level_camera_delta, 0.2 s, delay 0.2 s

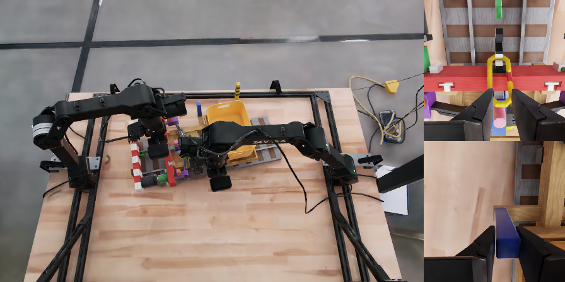R -5 882 312, -9 100 -2, -21 0 98, 16. L -182 847 403, 0 100 0, -21 0 98, 15. Camera 1017, -1 90 43, 100 1 0

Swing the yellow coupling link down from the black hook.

R493499499499500504484 L500500500500500500499
